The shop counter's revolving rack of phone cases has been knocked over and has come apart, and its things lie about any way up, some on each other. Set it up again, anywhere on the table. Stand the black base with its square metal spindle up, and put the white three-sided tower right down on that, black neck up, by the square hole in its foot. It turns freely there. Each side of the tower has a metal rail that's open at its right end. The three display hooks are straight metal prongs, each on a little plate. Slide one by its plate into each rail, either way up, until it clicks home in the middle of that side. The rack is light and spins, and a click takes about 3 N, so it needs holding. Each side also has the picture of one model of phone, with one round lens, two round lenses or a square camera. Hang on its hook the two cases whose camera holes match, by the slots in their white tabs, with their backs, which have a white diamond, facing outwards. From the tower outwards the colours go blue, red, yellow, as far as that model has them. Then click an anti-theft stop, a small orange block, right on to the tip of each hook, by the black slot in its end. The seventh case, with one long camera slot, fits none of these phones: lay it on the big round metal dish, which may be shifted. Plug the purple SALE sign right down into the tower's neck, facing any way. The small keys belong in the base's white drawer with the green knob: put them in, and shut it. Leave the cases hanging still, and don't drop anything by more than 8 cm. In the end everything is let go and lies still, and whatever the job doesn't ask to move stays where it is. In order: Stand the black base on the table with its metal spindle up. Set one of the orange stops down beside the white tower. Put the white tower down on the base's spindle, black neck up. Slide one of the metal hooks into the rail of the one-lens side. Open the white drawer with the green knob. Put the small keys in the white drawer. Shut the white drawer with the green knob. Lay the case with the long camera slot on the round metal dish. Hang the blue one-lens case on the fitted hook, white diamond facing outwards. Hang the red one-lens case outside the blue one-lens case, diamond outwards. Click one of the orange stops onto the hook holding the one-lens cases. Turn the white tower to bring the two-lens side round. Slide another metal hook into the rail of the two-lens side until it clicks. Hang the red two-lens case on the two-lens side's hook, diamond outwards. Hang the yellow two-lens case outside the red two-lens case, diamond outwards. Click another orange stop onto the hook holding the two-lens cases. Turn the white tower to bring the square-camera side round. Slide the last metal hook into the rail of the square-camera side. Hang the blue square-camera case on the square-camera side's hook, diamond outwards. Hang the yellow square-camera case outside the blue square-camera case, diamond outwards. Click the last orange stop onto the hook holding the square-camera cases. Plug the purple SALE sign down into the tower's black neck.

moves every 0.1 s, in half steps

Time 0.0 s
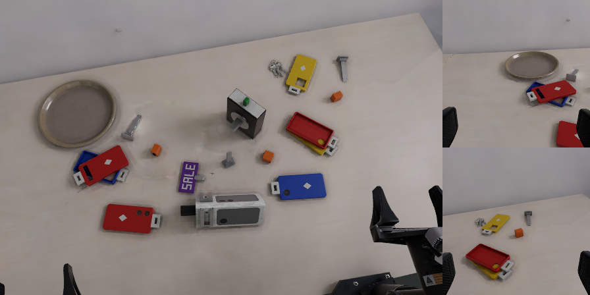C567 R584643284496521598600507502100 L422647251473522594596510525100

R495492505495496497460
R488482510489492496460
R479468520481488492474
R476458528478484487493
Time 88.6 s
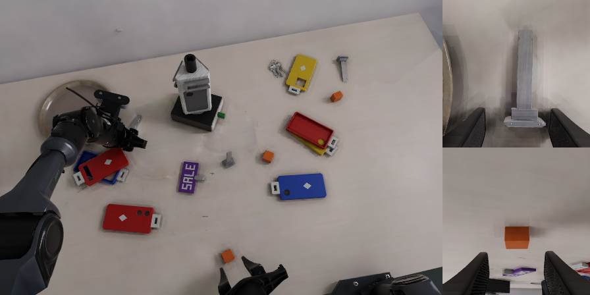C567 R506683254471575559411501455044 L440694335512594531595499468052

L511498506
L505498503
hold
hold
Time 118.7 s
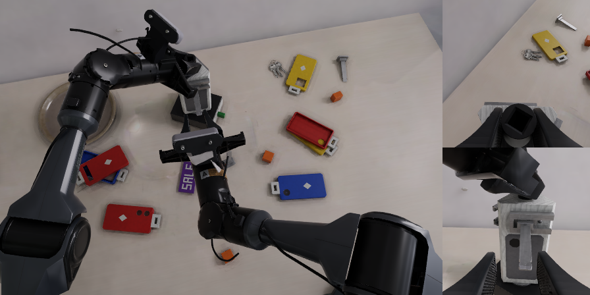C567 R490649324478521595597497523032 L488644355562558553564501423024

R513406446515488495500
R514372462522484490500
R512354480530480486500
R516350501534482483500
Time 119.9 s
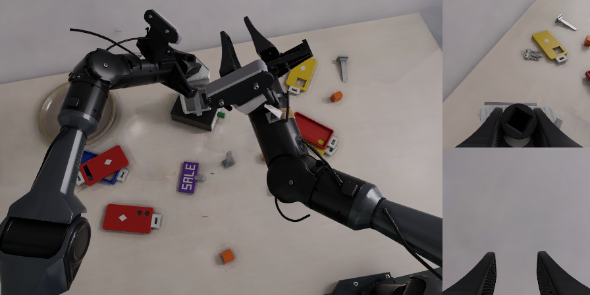C567 R510595334471487595585451520032 L488644355562558553564501423024

R550460523513508486500
R554468526511510486500
R561474529510512482500
R574478536508516479500
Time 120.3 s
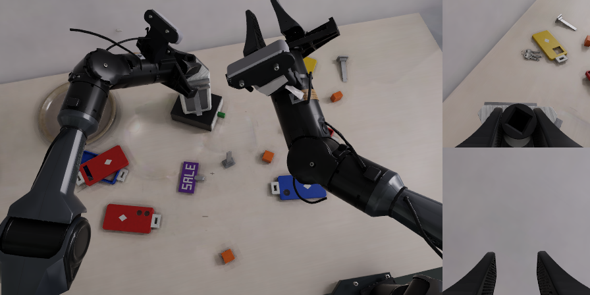C567 R520591340476484596581442511032 L488644355562558553564501424024

R556482526505512485500
R553500529501510484500
R554514536496510481500
R564522546494512478500
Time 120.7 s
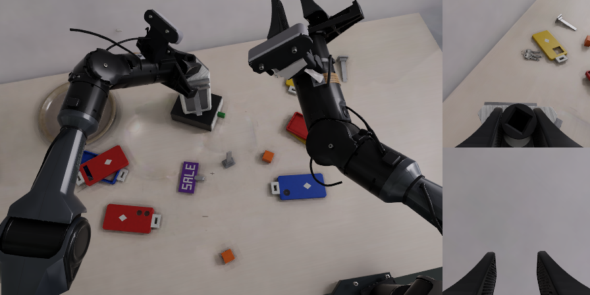C567 R529592346481486597574433505032 L488644355562558553564501424024

R546516532495508483500
R534532532489504485500
R525550538483500484500
R527566548477500483500
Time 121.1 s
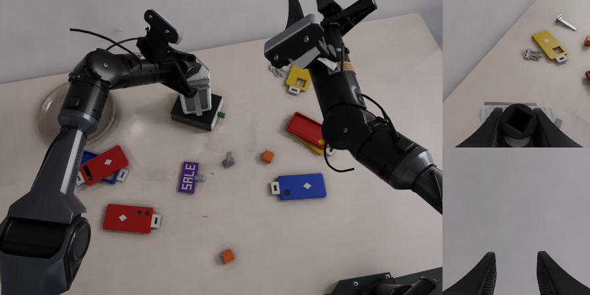C567 R536597352483494598568427508032 L488644355562558553564501424024

R517550536484500489500
R508554530481498492500
R502560531479494494500
R501574537473494492500
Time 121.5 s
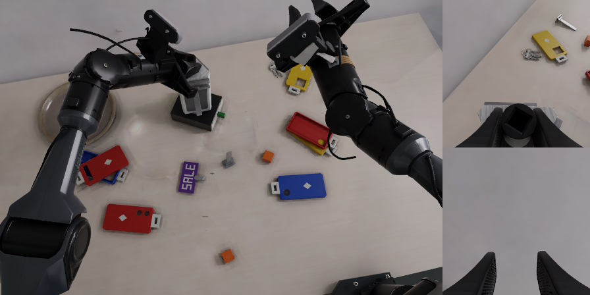C567 R538605357482505598563424516032 L488644355562558553564501424024

R501558527478494496500
R494560521478494497500
R490566520475492501500
R487578524471490500500
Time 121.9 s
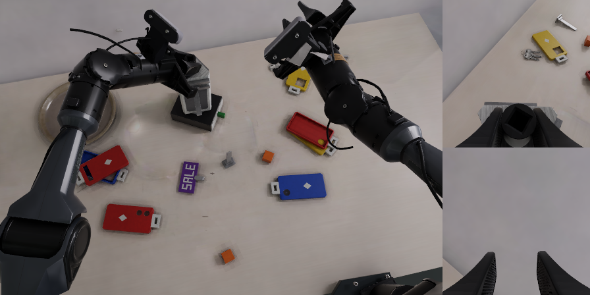C567 R537618361477521595559425530032 L488644355562558553564501424024

R484586519467488501500
R479586514467488503500
R478580510469488504500
R474578505468488506500
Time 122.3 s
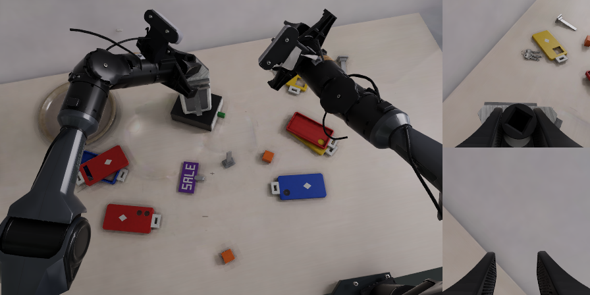C567 R533633364471538588554431548032 L488644355562558553564501424024

R473580503466488507500
R474574499468488508500
R471574494467488510500
R468574489465488509500
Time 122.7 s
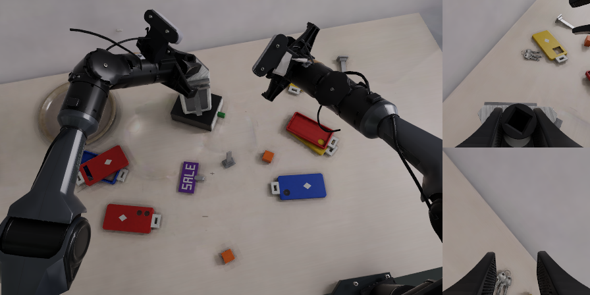C567 R529646363464553577551442564032 L488644355562558553564501424024

R469566490470488508500
R467568483467488510500
R466568479468486508500
R468560479470488508500
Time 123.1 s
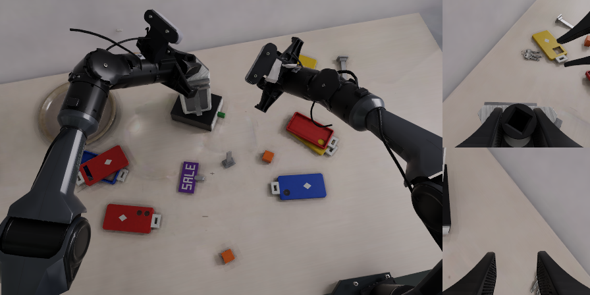C567 R524658360456564563546455577032 L488644355562558553564501424024

R464558474467488510500
R463562470465486511500
R469552473469488510500
R468550467469488510500
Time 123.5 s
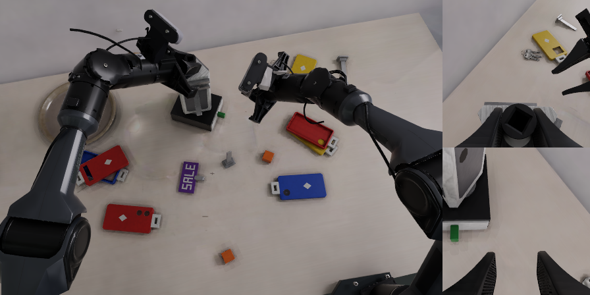C567 R519669355450573547540471587032 L488644355562558553564501424024

R466544466471488510500
R468540467471488510500
R476526477480492510500
R480520477482494508500
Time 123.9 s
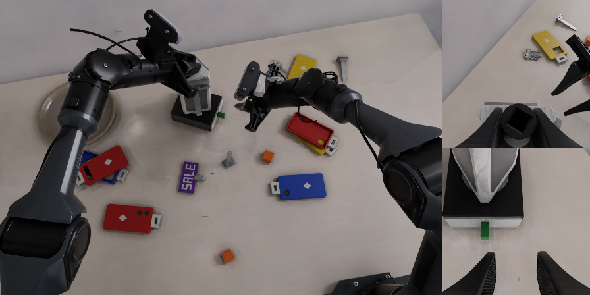C567 R515676351445576534535484592032 L488644355562558553564501424024

R481514482484496509500
R481514482484496507500
R483512482486496507500
R485510485486496507500
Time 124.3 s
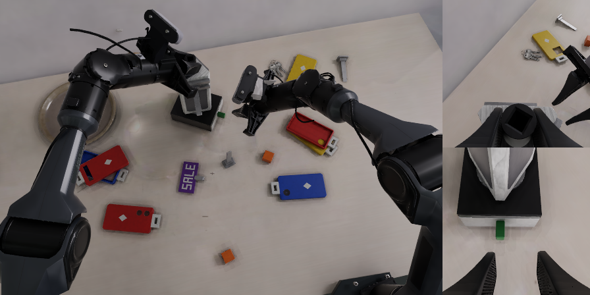C567 R513679348443578527532491594032 L488644355562558553564501424024

R484506487489496506500
R486506487489498506500
R486506487489498506500
R486506489491498506500
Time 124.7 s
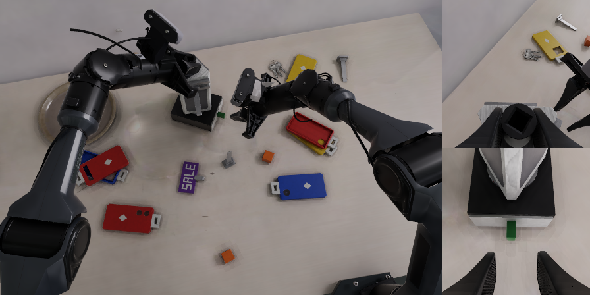C567 R512681346442578522530496595032 L488644355562558553564501424024

R489502492493500505500
R491498496495500505500
R493494496497502505500
R493494496
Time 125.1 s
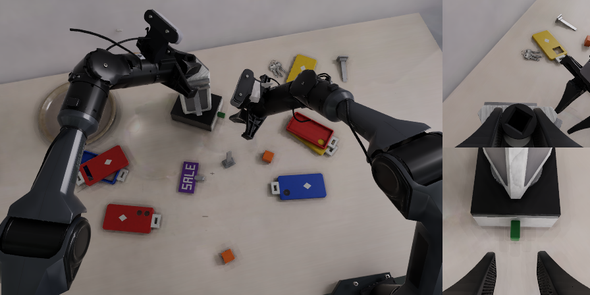C567 R511681346441578521530497595032 L488644355562558553564501424024

R493496496
R495496497
R495498497
R496498497
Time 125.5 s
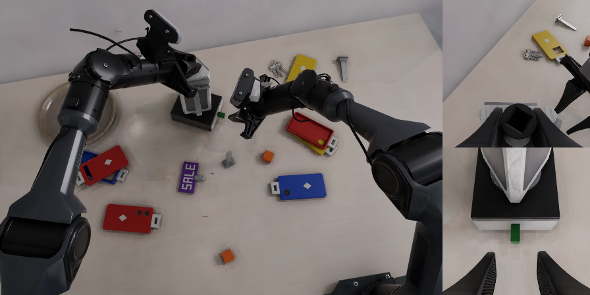C567 R511681346440577521531498595032 L488644355562558553564501424024

R496500497
hold
hold
R491512502498500500495
R482524507498502500495
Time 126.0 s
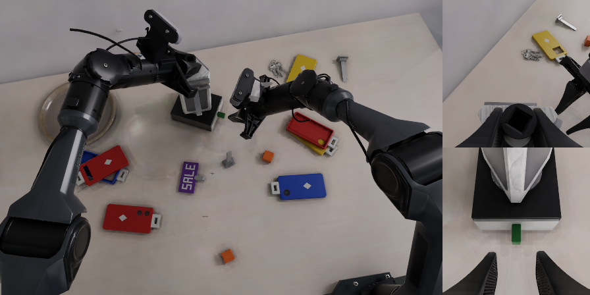C567 R510682346440577520531499595029 L488644355562558553564501424024

R478530510
R475530513
R481516512
R485512515
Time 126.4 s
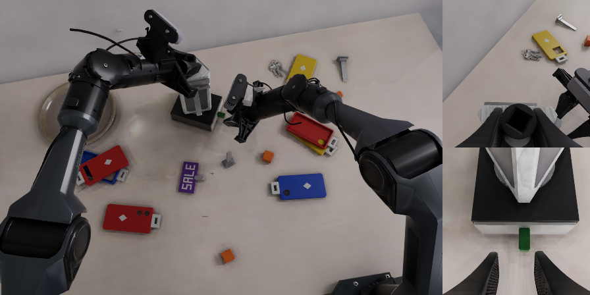C567 R507687345440578517530502595028 L488644355562558553564501424024

R486510518504504501500
R486510520506504501500
R490506516504504499500
R490506516504504499500
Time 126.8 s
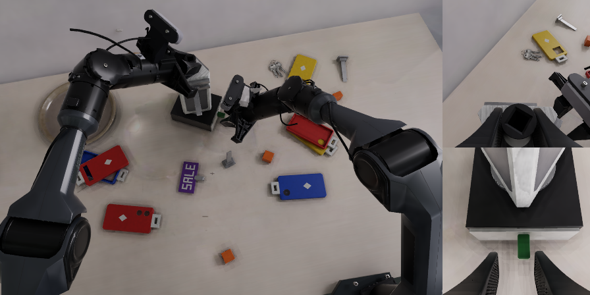C567 R505689346439577518531502595028 L488644355562558553564501424024

R489508516
R489512516
R491512514
R493506513
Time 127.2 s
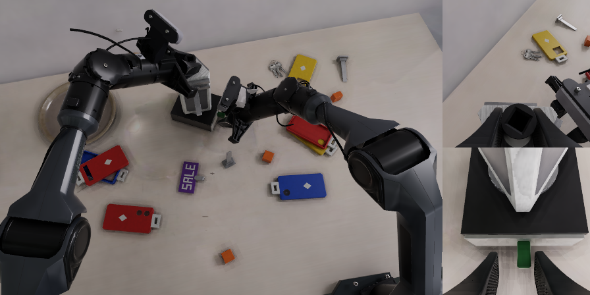C567 R504691347440578518531502595028 L488644355562558553564501424024

R497500514
R497498514
R500498512
R500498512
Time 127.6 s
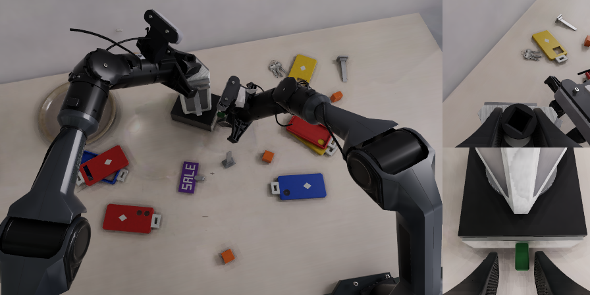C567 R503691347440578519532502595028 L488644355562558553564501424024

R500498510
R499498506
hold
hold
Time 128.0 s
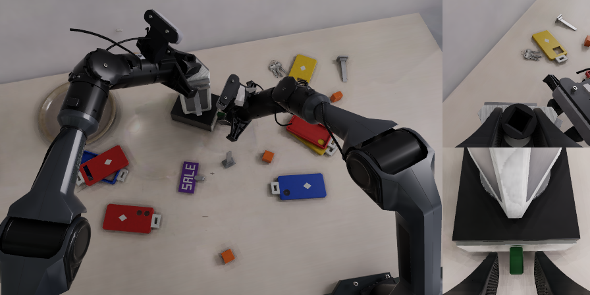C567 R503690348440577520532500595028 L488644355562558553564501424024

R500502500502498500472
R502502500500498500472
R500500500500500500487
R500500498500500500491
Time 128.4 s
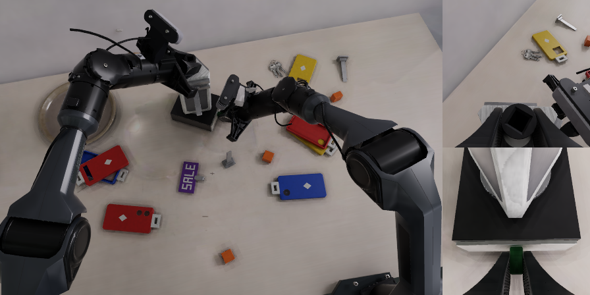C567 R503690348440577520532500595010 L488644355562558553564500424024

R500500500500500500491
R500500500500500500491
R515500497
R528500494
R540502486
R549502482
R553502482
